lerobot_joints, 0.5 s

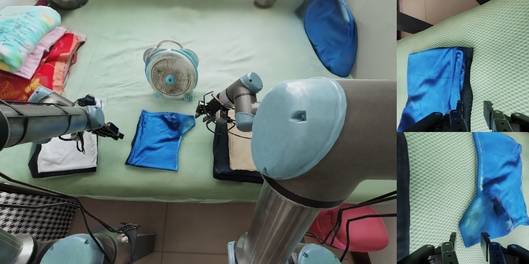R joints 91 -63 116 -148 -56 8, 538 0 74, 6 56 -83, 9 82 56, 40. L joints 101 -67 122 -134 -123 21, 436 367 55, -6 -56 -83, 9 82 -56, 34. Camera 80 -8 799, 47 2 -88, 4 -100 0
{"right_j1.pos": 90.8, "right_j2.pos": -62.8, "right_j3.pos": 116.4, "right_j4.pos": -148.0, "right_j5.pos": -56.2, "right_j6.pos": 8.5, "right_grip.pos": 45, "left_j1.pos": 101.1, "left_j2.pos": -67.0, "left_j3.pos": 122.4, "left_j4.pos": -133.9, "left_j5.pos": -122.6, "left_j6.pos": 20.8, "left_grip.pos": 39}

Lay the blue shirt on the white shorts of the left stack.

{"right_j1.pos": 93.1, "right_j2.pos": -56.5, "right_j3.pos": 115.6, "right_j4.pos": -154.8, "right_j5.pos": -56.4, "right_j6.pos": 10.7, "right_grip.pos": 45, "left_j1.pos": 97.9, "left_j2.pos": -62.7, "left_j3.pos": 125.7, "left_j4.pos": -143.8, "left_j5.pos": -123.2, "left_j6.pos": 16.7, "left_grip.pos": 39}
